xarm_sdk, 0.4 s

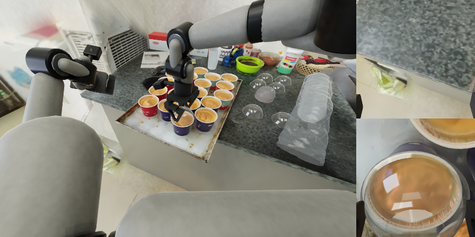R 451 32 95, 1 0 -100, 84 -54 1, 80. L 546 342 151, 73 12 -67, -2 -98 -20, 89. Base. Camera 63 58 446, 71 -2 -70, -2 -100 1
right.set_servo_cartesian([450.9, 31.7, 95.2, 179.6, -0.1, 57.5])
right.set_gripper_position(755)
left.set_servo_cartesian([545.7, 342.0, 150.6, -163.5, -45.7, -13.4])
left.set_gripper_position(840)
base.move(0.0, 0.0, 0.0)

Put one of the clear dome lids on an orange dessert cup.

right.set_servo_cartesian([450.8, 31.4, 88.8, 179.7, -0.2, 57.3])
right.set_gripper_position(850)
left.set_servo_cartesian([545.8, 342.1, 150.8, -163.5, -45.7, -13.4])
base.move(-0.1, 0.0, 0.0)
